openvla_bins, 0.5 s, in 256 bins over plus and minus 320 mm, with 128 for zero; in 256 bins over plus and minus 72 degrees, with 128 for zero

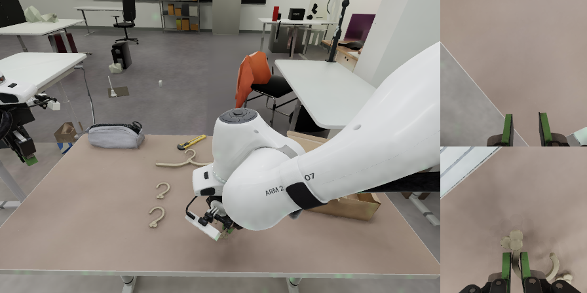R 22 217 592, -3 80 60, -83 -35 43, 8. L -515 33 585, -3 80 60, 86 32 -39, 29. Camera 577, 3 -80 -60

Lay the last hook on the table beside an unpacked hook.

128 136 134 128 128 128 69 128 128 128 128 128 128 90
